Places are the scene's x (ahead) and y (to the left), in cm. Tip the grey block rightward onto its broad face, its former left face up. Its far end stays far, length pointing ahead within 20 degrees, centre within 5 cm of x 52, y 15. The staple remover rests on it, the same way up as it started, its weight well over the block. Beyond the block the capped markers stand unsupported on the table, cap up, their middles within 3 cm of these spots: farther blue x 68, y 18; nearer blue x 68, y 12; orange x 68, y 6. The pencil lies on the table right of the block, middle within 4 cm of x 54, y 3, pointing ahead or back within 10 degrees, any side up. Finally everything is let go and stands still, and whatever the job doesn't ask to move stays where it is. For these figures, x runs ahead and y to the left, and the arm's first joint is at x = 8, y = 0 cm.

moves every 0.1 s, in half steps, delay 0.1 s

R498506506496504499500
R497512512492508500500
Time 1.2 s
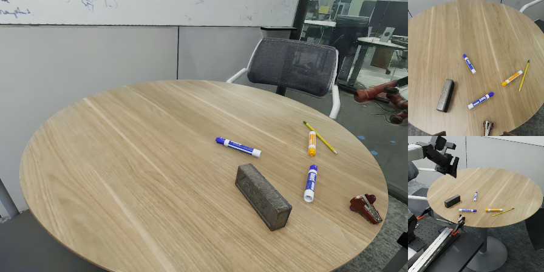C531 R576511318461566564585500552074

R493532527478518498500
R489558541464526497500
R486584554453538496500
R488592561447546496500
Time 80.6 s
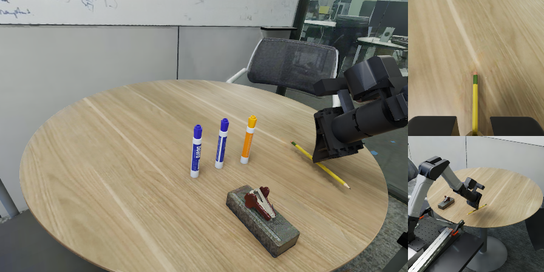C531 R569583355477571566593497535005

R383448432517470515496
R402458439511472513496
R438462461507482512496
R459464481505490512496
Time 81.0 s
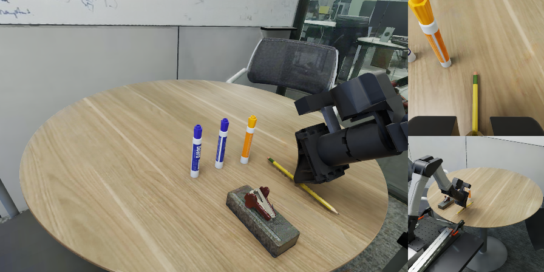C531 R556587342467571563587497549005

R472462495505494512496
R477464502506496510496
R479466503504496509496
R481468501502496509496
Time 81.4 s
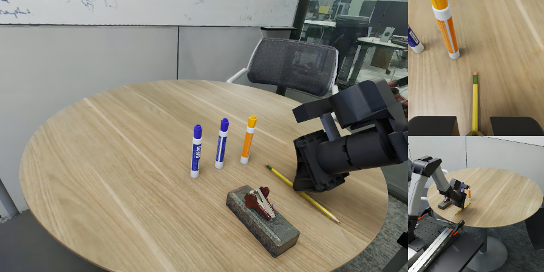C531 R556588340467571562587497550005

R482470499502496509496
R482472499502496509496
R482472499502496509496
R482470499502496509496
R482472499502496509496
R482470499502496509496
R482472499502496509496
R483472502502498507496
R484472506504498507496
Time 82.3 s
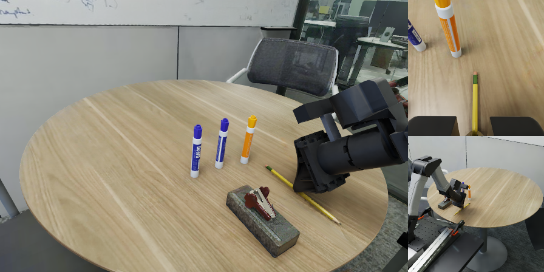C531 R555587339465572560586499551005

R487474509505500505496
R492482508
R496490507
R497496505
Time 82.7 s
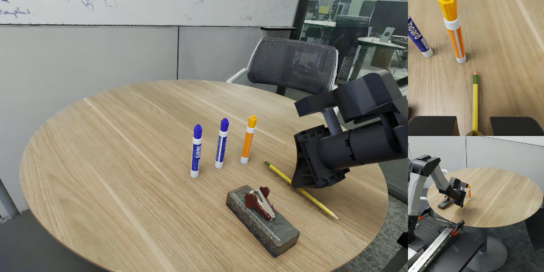C531 R554585339463570561586500551005

R498498506
R498498506
R498498506
R498498506
R498498506
R499498504
R497498505
R498498506
R499498504
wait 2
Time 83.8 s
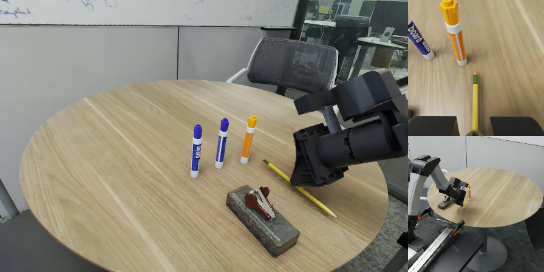C531 R554584340463570562586500551005

hold
R502506499
R503510497
R503516495497500497496
R507524489495500497496
R509526490495500497496
R509528488493500494496
R509528488493500494496
R509528490493500496496
R509526490493500496496
R509526490493500494496
R509526490495500495496
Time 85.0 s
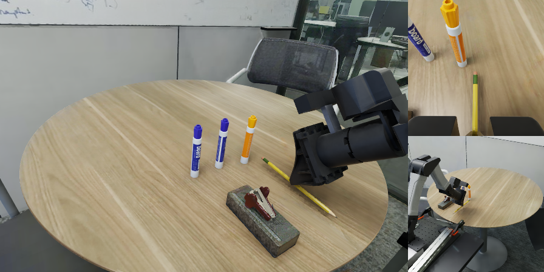C531 R553584340463570562586500551005

R506520491
R503512495
R502504499
R502504499
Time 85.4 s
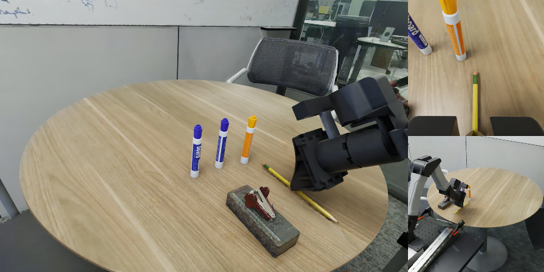C531 R554587339464571560586500551005

hold
hold
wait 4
R503502497498500499526
R501502496498500499526
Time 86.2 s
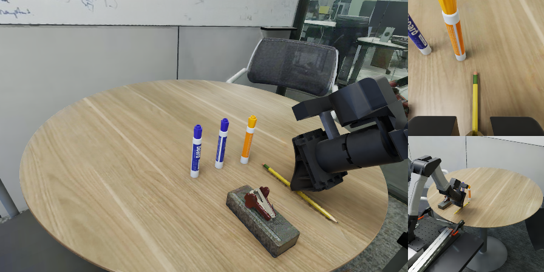C531 R554587339464571561586500551009

R501502496498500499521
hold
hold
hold
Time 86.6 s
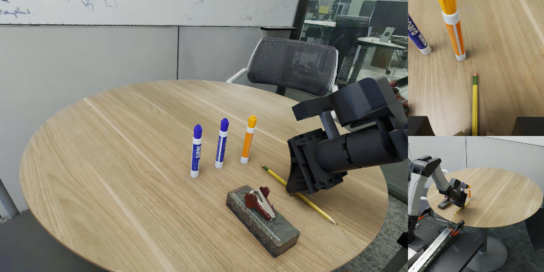C531 R554587339464571561586500551030

hold
hold
R497488503503500503500
R494474509505500503500
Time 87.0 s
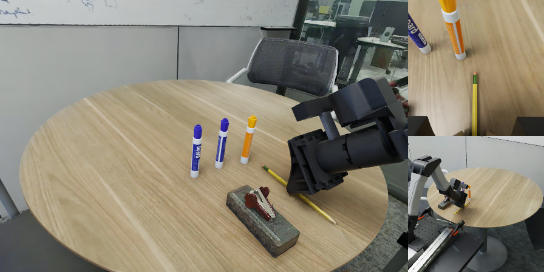C531 R554587339464571560586500551030

R491446512511500507500
R487418517514500510500
R501384496511500507500
R514356479507500506500
R523350469507500506500
R522360471509500506500
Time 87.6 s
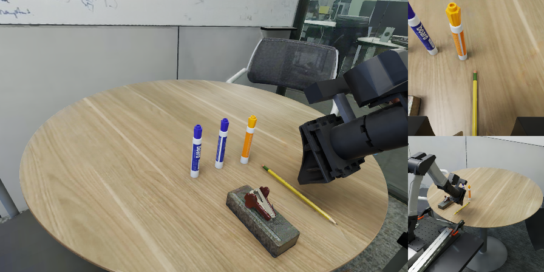C531 R557572334465573559586500551030

R520388470507500506500
R520412470503500503500
R516434479
R509446488505500503500
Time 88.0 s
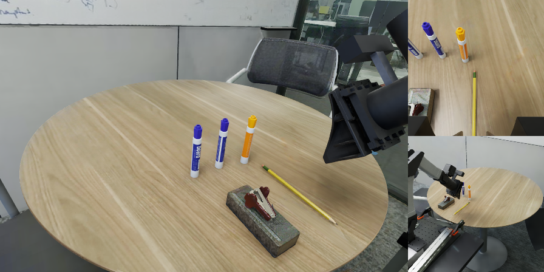C531 R561559329466574558586500551030

R503460497507500506500
R500466500507500506500
R500472500507500506500
R500472500507500506500
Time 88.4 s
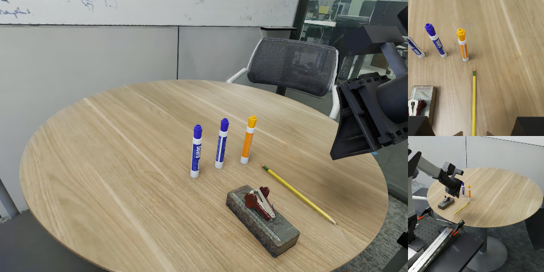C531 R562558328466574558586500551030

R500472500507500506500
R499470502507500506500
R497474503507500506500
R499484504
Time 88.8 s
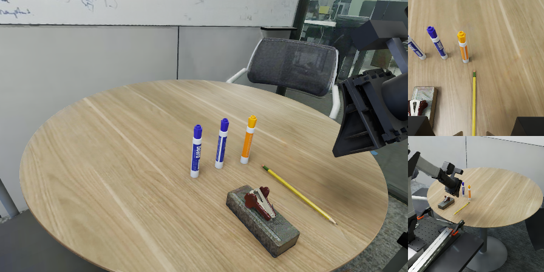C531 R562554329464571560586500551030

hold
hold
hold
hold
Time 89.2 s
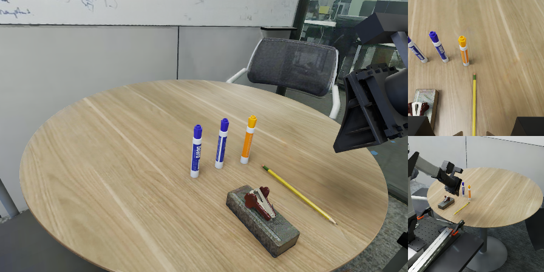C531 R562554328464571560586500551030

hold
hold
hold
hold
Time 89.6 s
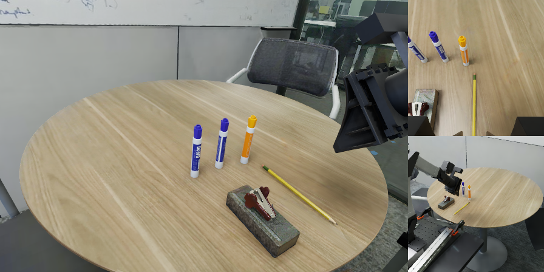C531 R562554329464571561586500551030

hold
hold
hold
hold
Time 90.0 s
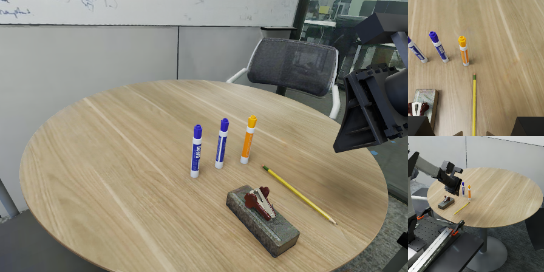C531 R562554329464571561586500551030

hold
hold
hold
hold
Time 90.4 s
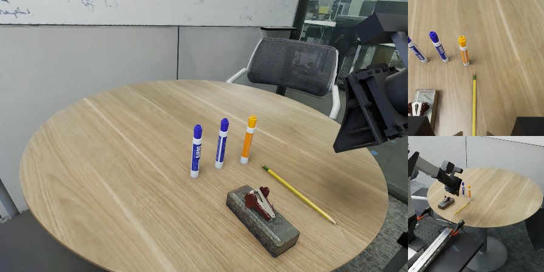C531 R562554329464571561586500551030

done
